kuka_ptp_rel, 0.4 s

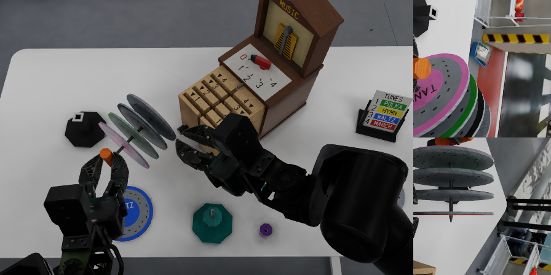R joints -25 -33 31 -137 -52 66 -13, 441 42 233, 58 66 -48, 77 -63 7, 13. L joints 20 38 -16 -150 47 32 57, 412 187 208, 93 6 -37, 9 -99 6, 20. Camera 139 -4 858, 44 1 -90, 0 -100 -1

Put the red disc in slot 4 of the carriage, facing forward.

R: PTP_REL {A1 -1.35, A2 1.22, A3 2.58, A4 2.94, A5 2.29, A6 -1.70, A7 0.83}
R: GRIP(12.4)
L: GRIP(0.0)
